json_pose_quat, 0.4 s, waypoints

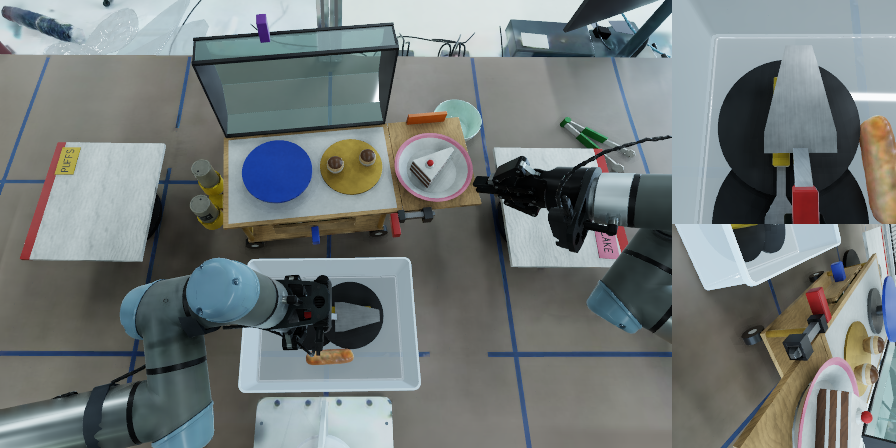R 473 -304 207, 41 66 -63, 33 54 78, 15. L 263 30 68, 0 -28 -96, -100 1 -1, 17. Camera 177 -26 811, 35 -1 -94, -2 -100 0
{"right": {"position": [0.473, -0.304, 0.207], "rotation": [0.119, 0.249, 0.868, 0.412], "gripper": 0.015}, "left": {"position": [0.263, 0.030, 0.068], "rotation": [0.097, 0.695, -0.705, 0.100], "gripper": 0.017}}

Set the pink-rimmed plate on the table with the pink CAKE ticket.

{"right": {"position": [0.483, -0.287, 0.192], "gripper": 0.016}, "left": {"position": [0.262, 0.031, 0.044], "rotation": [0.097, 0.695, -0.706, 0.098], "gripper": 0.000}}
